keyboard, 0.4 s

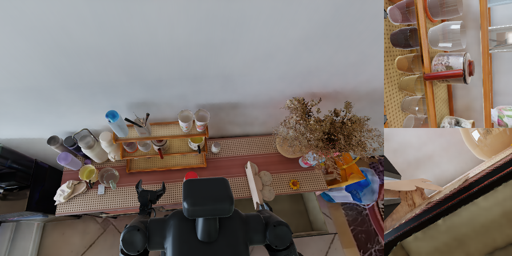R 416 1214 117, -19 14 97, -50 84 -22, 24. L -191 1081 237, 8 29 95, 100 2 -9, 107. Camera 1490, 1 90 44, 100 -1 0

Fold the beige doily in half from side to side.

R> a2 f4 w27 j1
